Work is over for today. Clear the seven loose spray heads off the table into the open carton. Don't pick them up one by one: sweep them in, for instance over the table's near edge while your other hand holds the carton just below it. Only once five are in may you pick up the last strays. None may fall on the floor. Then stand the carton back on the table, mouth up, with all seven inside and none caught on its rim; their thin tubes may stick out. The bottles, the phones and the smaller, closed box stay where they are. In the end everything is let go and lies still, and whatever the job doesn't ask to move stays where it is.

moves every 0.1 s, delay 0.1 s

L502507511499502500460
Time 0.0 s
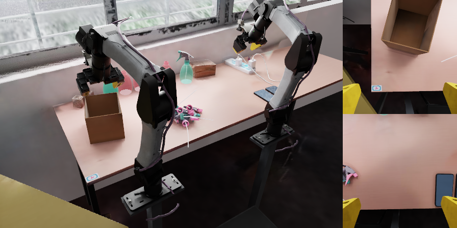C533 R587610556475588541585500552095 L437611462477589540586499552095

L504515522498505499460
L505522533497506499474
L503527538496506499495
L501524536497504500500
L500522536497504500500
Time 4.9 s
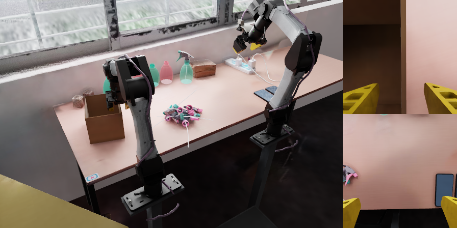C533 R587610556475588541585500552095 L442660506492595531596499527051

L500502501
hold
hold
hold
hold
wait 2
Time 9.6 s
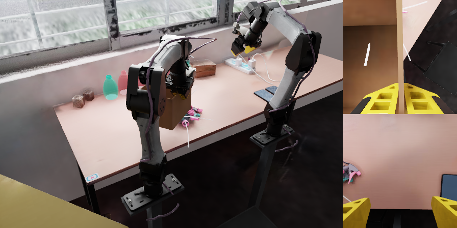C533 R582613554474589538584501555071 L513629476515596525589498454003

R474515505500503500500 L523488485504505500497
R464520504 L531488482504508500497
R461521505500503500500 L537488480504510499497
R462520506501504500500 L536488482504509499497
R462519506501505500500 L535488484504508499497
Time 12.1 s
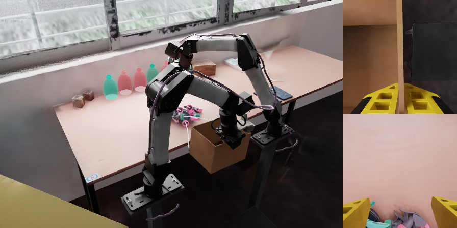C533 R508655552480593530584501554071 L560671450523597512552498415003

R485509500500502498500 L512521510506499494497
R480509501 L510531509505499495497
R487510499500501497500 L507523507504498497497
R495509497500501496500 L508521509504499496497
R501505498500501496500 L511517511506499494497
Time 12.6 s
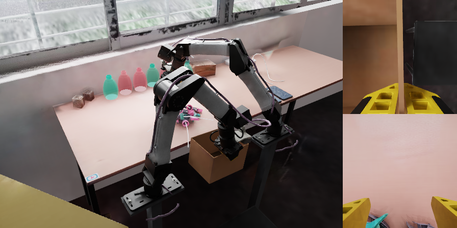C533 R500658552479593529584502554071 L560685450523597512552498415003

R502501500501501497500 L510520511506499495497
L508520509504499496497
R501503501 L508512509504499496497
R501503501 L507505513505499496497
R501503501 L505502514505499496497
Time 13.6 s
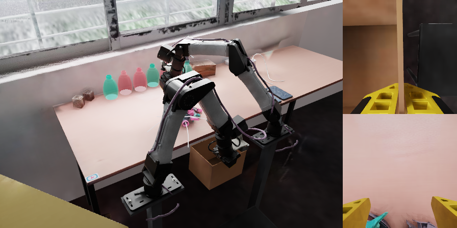C533 R501658552480594529584501554071 L560697453526595515553499415003

R501504501 L501501510502500498497
R501503501 L502499509502500498497
R501503501 L503497507502500498497
R501504501 L503496506502500498497
R501504501 L503496505502500498497
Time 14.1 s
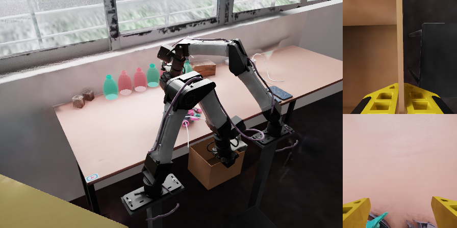C533 R501658552480594529584501554071 L560699455526595515552499415003

R501504501 L503496505
R501503501 L502496505
R501504501 L502496505
R501504501 L502496505
R501503501 L502496505
R501503501 L503495506
R501503501 L502496505
R501504501 L502496504
R501503501 L502496504
R500503500 L502496503
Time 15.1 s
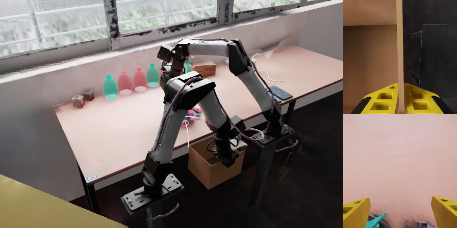C533 R501658552481594529584501554071 L560699455527595515552499415003

R500503500 L502496503
R500503500 L502496503
R500503500 L502496503
R500503500 L502496503
R500503500 L502496503
R500503500 L502496503
R500503500 L502496503
R500503500 L502497503
R500503500 L502497502
R500503500 L502497502
R500503500 L502497502
R500516498497501497500 L502497502
R501530496494501495500 L502497502
R503543493491501493500 L502497502
R504550490488500492500 L502497502
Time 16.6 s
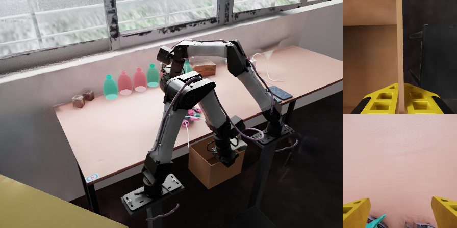C533 R501662552483595528585499553071 L560698456527595516552499415003

R504537491490500494500 L502497502
R507531487490500494500 L502497502
R511526484490500494500 L502497502
R514525479488501493500 L502497501
R517526476487501491500 L502497502
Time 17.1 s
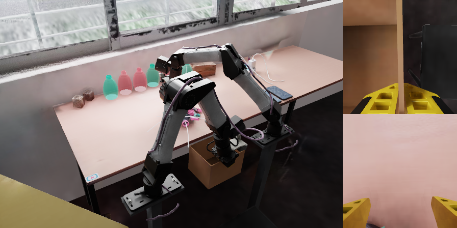C533 R502673548489598518584500554071 L560698456527595516552499415003

R519522473487501491500 L502497501
R522519471487501490500 L502497501
R524515467487500490500 L501497501
R522508464487500491500 L501497501
R523504462488500492500 L501497501
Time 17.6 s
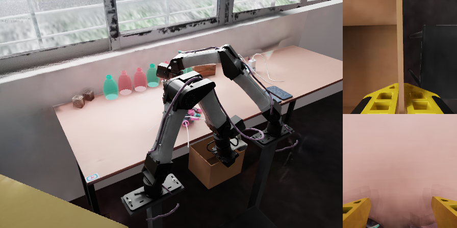C533 R507680541497600506585499553071 L560698456527595516552499415003

R523498461488500493500 L501498501
R523492462489500494500 L501498501
R520487466490500495500 L501498501
R518488470491500495500 L501498501
R515489477492501496500 L501498501
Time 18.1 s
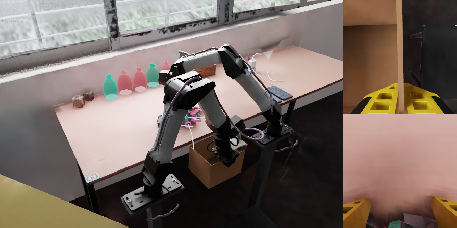C533 R513683531505600495585498553071 L560698456527595516552499415003

R515490479493501496500 L501498501
R514490480494501497500 L501498501
R514489479494500497500
R513489480494500497500
R512489480494500497500
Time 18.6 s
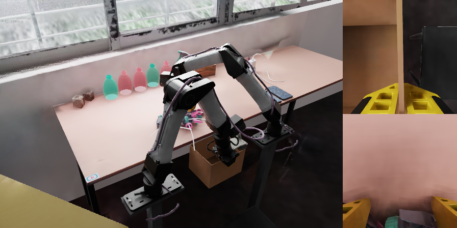C533 R516682526507599491585499552071 L560698456528595516552499415003

R513490481494500497500
R512490482495500497500
R511490484495500497500
R509490487496500497500
R509490488496500498500
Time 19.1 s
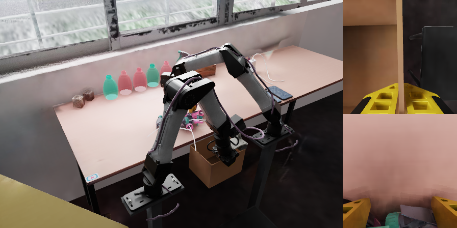C533 R517682524508599488585499552071 L560698456528595516552499415003

R508490489497499498500
R508491490497499498500
R508491490497499498500
R508491490497499498500
R508491490497499498500
R508491490497499498500
R507491491497500498500
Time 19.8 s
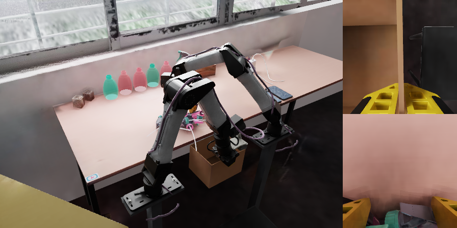C533 R518682523509599487585499552071 L560698456528595516552499415003

R505493494
R503496497
R502498499
R502498500
R501498500
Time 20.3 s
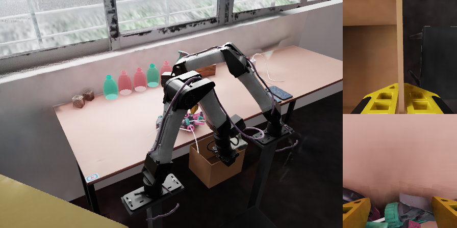C533 R519680521510598485585499553071 L560698456528595516552499415003

R501498501
R501498501
R501498501
R501498501
R501498501
R501498501
R501498501
R501498501
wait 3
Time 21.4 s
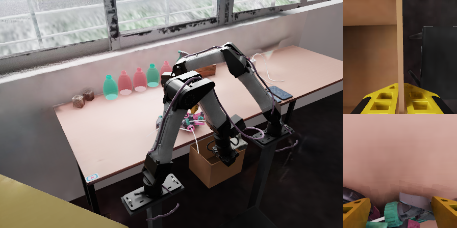C533 R519680521511598485585499553071 L560698456528595516552499415003

hold
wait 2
R503501493499500500500 L497501498
R508501486497500498500 L493500496
R512503478495500497500 L493501496
R511504474494499497500 L493502495
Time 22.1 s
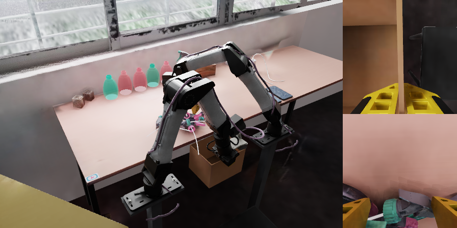C533 R521679519512598483585498552071 L560697456528594517552499415003

R508504478495499498500 L494504496
R506503480495500498500 L494505496
R506503482496500498500 L494505496
R507503482496500498500 L494505496
R506504484496499498500 L494505496
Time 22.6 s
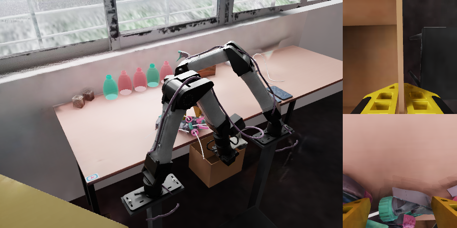C533 R525679512515596478585498552071 L560696456529594517552499415003

R504503486496500499500 L494505496
R504503488497500499500 L496504497
R505503487497500498500 L499502499
R504503487497499499500
R504503487497499499500
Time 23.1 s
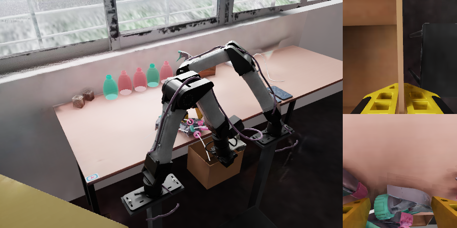C533 R527680508517595475585498552071 L558698455527595516552499415003

R504503489497499499500
R501503493
R500503495
R500503496
R500503496
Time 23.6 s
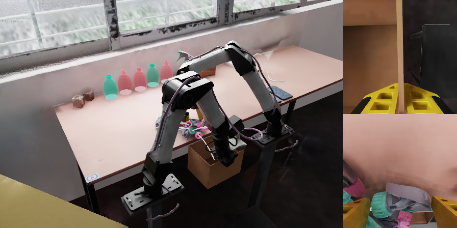C533 R528680506518595474585499552071 L559698455528595516552499415003

R500503496
R500503496
R500503496
R499503497
R499502498
R499502500
R499502501
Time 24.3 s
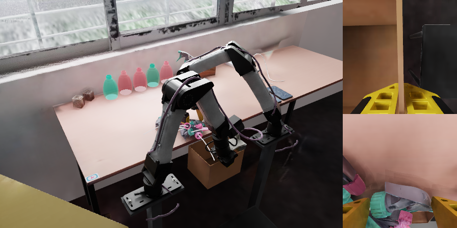C533 R528680505518594473585499553071 L559698455528595516552499415003

R499502501
R499502501
R499502501
R499502501
R499502501
R499502501
R499502501
R499502501
R499502501
R499502501
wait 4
L493500496
L486500492
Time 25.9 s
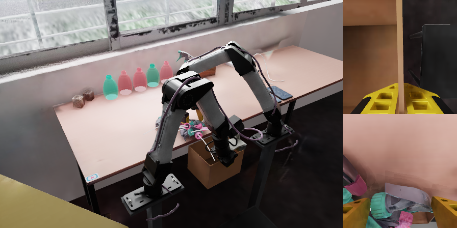C533 R528680505518595473585500553071 L559698455528595516552499415003

L482499489
L485496491
R505501491499501499500 L495494497502500497497
R509501482498501498500 L501494501502500497497
R514501473497500497500 L504494503502500497497
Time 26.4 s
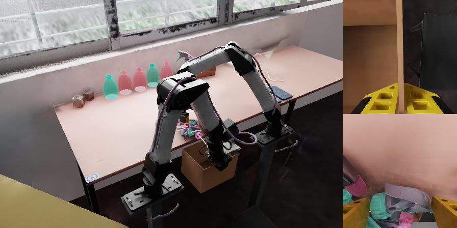C533 R528681505518594472585499553071 L552699450526595515552499415003

R514496468497500498500 L504495503
R512491467497501500500 L503495503
R500500500500500500500 L500500500500500500497
R500500500
R494500507
